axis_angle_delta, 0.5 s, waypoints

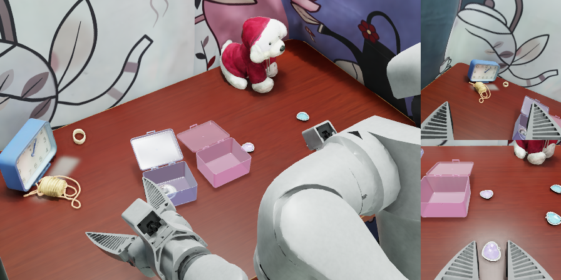R 217 -140 21, 69 -3 -72, -5 -100 0, 44. L 218 257 181, 94 0 -35, 12 -94 33, 119. Base. Camera -455 547 1004, 60 -43 -68, -58 -81 0

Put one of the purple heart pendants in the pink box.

right position: 0.3 -0.2 0.0; rotation: -0.57 -0.54 -0.62 0.3; gripper: 0.0
left position: 0.0 0.0 0.0
base: -0.1 0.0 0.0
